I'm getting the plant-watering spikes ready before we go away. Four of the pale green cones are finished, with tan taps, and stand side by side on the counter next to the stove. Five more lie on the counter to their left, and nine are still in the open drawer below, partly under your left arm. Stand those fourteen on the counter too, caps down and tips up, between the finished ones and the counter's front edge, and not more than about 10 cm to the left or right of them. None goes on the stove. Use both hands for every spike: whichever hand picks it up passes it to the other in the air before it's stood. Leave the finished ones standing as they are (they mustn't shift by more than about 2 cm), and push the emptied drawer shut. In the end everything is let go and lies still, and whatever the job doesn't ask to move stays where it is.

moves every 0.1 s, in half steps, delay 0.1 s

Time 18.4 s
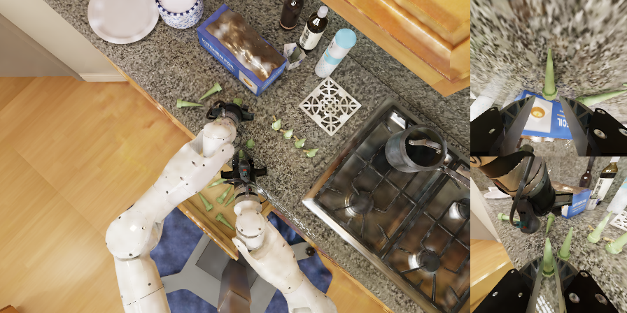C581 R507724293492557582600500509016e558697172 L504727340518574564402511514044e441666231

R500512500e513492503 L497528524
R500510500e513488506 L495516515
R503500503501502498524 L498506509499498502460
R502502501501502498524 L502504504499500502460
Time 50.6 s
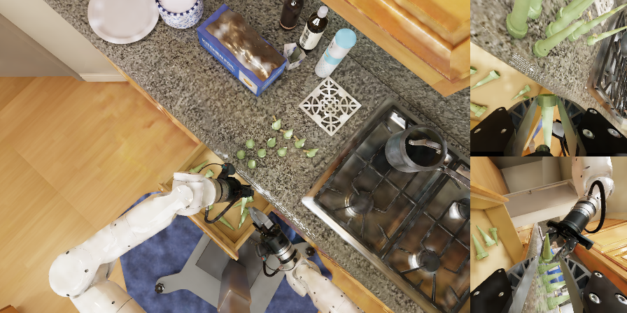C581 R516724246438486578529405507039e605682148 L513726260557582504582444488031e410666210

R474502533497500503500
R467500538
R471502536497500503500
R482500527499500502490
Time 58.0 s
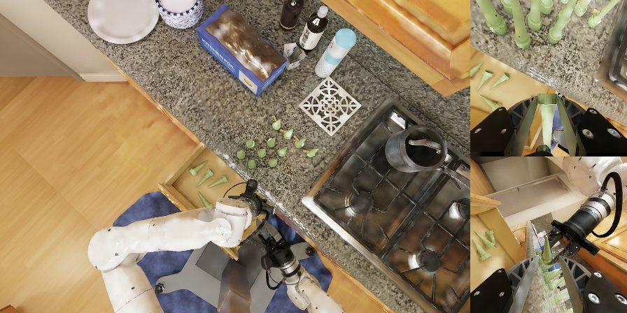C581 R524723237447478582543410504039e607693130 L521726252533593516593472476031e426676221

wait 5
R490502518
R479500537
R473494543
R477494541 Le493472505
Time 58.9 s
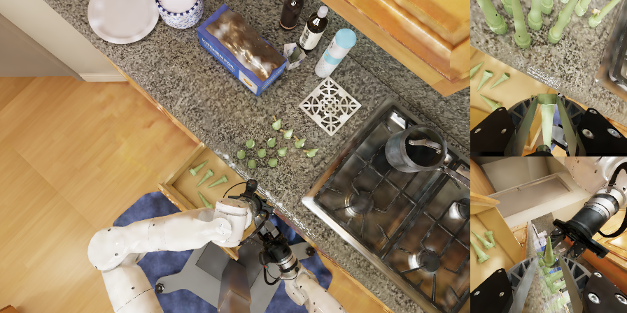C581 R521724241446479582543410505039e605694133 L521726252532593516593472476031e425676221

R484494528500500500491 Le493468505
R490494518500500500491
R495496509500500500466
R496496505502500501470
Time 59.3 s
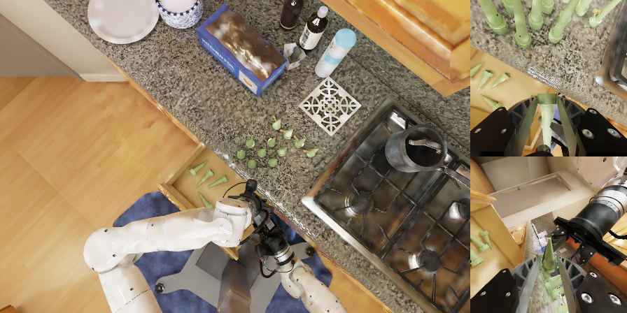C581 R518723246446479582543410505023e603695137 L521726252532593516593472476031e425673222

R497500500500500500486 Le496476505
R497500500500500500486 Le497478503
R497500500500500500486
hold
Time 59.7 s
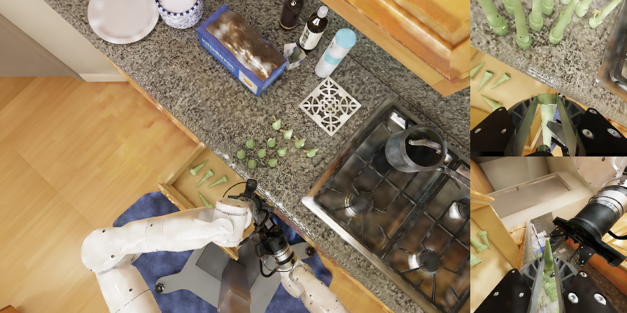C581 R518723247446479582543410505015e603695138 L521726253532593516593472476031e424671222

L503500497500500500515
L501500498500500500515
L494482495502506501512
L484468497506510502500
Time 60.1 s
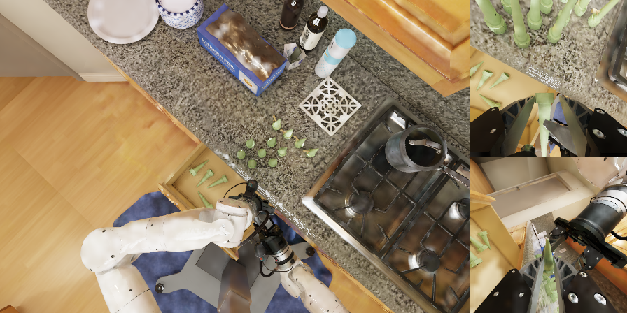C581 R518723247446479582543410505015e603695138 L521725252532593515593472475044e423670221

R505498510492506509490 L455460503511518502500e456456475
R507496519484512515490 L429462502513526503500e430446453
R509486532474522527490 L424510511515526505500
R517480541464530538490 L435556517513528503500
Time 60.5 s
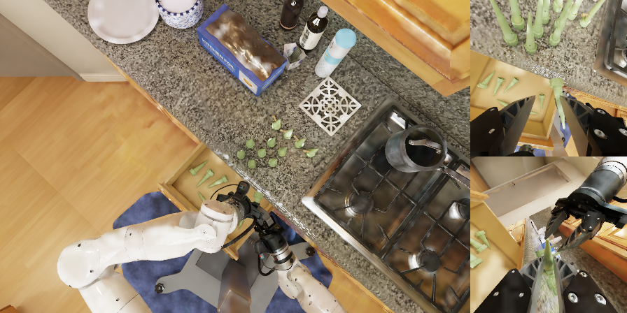C581 R520723250455483587551414509015e602697137 L511719253534592518588476459044e415663216

R516474540462530544490e478532489 L437584517509528505500
R516470540462530544490e473534495 L443588520512526505500
R515466537460532543490 L448592521510526506500
R514460536462532541490 L450592521509526505500
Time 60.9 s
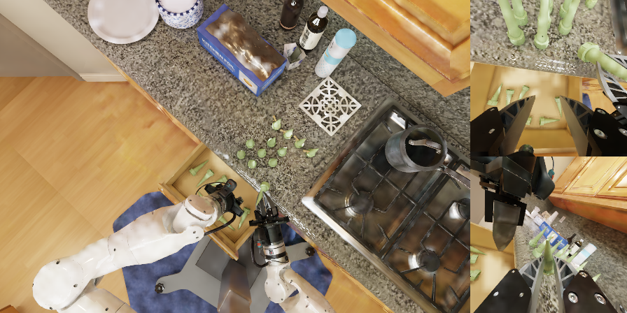C581 R525720260481501598577438516015e596703137 L501734258536591520577483438044e406659206

R511458536463532542490 L454592526509524505500
R513458537463532542490 L455594527509524505500
R506482539463532542490 L461594530510526504500
R500504543462534541490 L460596531510524504500
